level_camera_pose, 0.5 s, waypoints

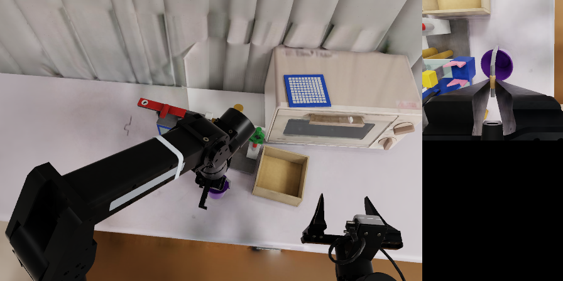R 260 587 190, 8 4 100, -100 1 8, 84. L 14 670 280, 7 98 19, -29 20 -94, 6. Camera 822, 0 87 48, 100 0 0
R565647297508504600400501508084 L504668320507598519471520406006

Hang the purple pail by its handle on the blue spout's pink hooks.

L505667325507598519471520406000
